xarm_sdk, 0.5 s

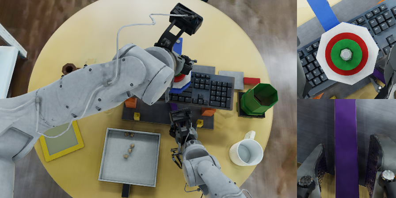R 449 -57 32, 76 31 -57, 38 -93 0, 37. L 546 -13 344, 62 -31 -72, -47 -88 -2, 70. Camera 221 22 918, 31 5 -95, 16 -99 0
right.set_servo_cartesian([449.2, -57.2, 31.6, 180.0, -55.0, 22.2])
right.set_gripper_position(260)
left.set_servo_cartesian([546.4, -13.1, 344.0, -178.7, -43.8, -28.7])
left.set_gripper_position(497)

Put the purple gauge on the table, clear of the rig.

right.set_servo_cartesian([449.4, -57.3, 31.7, 180.0, -55.0, 22.2])
right.set_gripper_position(0)
left.set_servo_cartesian([546.3, -13.2, 344.0, -178.6, -43.8, -28.7])
left.set_gripper_position(498)
